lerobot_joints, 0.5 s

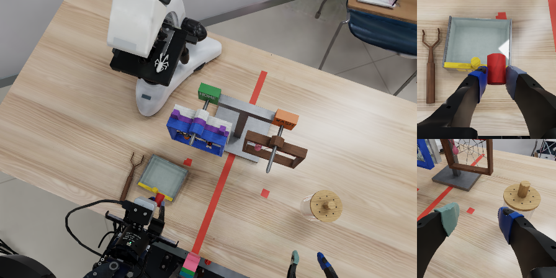R joints -49 58 -18 95 38 -4 53, 178 -207 172, 88 40 -25, 41 -91 -1, 42. L joints 36 -20 26 101 -16 30 -2, 162 124 81, 78 0 -63, -1 -100 0, 18. Camera 160 -3 820, 25 10 -96, 38 -93 0
{"right_j1.pos": -48.9, "right_j2.pos": 58.3, "right_j3.pos": -17.8, "right_j4.pos": 95.1, "right_j5.pos": 38.1, "right_j6.pos": -3.7, "right_j7.pos": 52.9, "right_grip.pos": 42, "left_j1.pos": 36.2, "left_j2.pos": -19.7, "left_j3.pos": 26.3, "left_j4.pos": 101.1, "left_j5.pos": -15.8, "left_j6.pos": 30.1, "left_j7.pos": -1.5, "left_grip.pos": 18}

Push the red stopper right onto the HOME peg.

{"right_j1.pos": -48.9, "right_j2.pos": 58.3, "right_j3.pos": -17.8, "right_j4.pos": 95.1, "right_j5.pos": 38.1, "right_j6.pos": -3.7, "right_j7.pos": 52.9, "right_grip.pos": 40, "left_j1.pos": 28.8, "left_j2.pos": -9.7, "left_j3.pos": 27.7, "left_j4.pos": 126.1, "left_j5.pos": 8.6, "left_j6.pos": 31.6, "left_j7.pos": 38.4, "left_grip.pos": 0}
